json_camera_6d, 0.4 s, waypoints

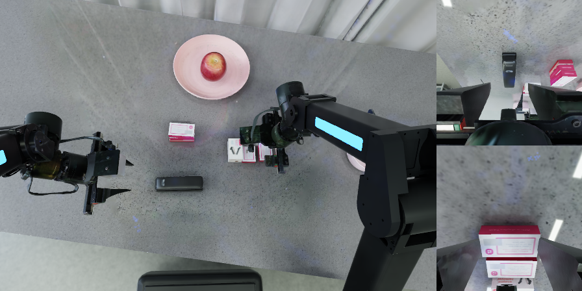R 131 9 745, -24 31 92, 1 95 -32, 65. L -207 72 613, 65 24 72, -2 -94 33, 56. Camera 715, 6 -33 -94
{"right": {"position": [0.131, 0.009, 0.745], "rotation": [0.971, 0.070, 0.228, 0.007, 0.948, -0.319], "gripper": 0.065}, "left": {"position": [-0.207, 0.072, 0.613], "rotation": [-0.758, 0.230, 0.610, -0.022, -0.944, 0.329], "gripper": 0.056}}

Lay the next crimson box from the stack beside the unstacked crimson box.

{"right": {"position": [0.127, 0.012, 0.745], "rotation": [0.964, 0.080, 0.252, 0.007, 0.945, -0.327], "gripper": 0.062}, "left": {"position": [-0.207, 0.071, 0.613], "rotation": [-0.758, 0.230, 0.610, -0.022, -0.944, 0.328], "gripper": 0.056}}
